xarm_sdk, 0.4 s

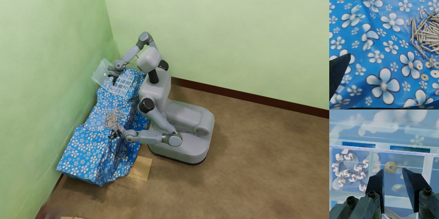R 530 -219 86, 33 6 -94, 17 -99 0, 24. L 303 335 119, 79 -21 -57, -28 -96 -3, 101. Camera -427 1140 1839, 17 -56 -81, -96 -29 0
right.set_servo_cartesian([529.9, -218.6, 86.0, -179.8, -19.4, 9.8])
right.set_gripper_position(202)
left.set_servo_cartesian([302.5, 334.6, 119.4, -177.2, -55.1, -18.4])
left.set_gripper_position(850)

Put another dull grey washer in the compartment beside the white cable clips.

right.set_servo_cartesian([500.2, -179.6, 135.0, -180.2, -17.8, 13.4])
right.set_gripper_position(191)
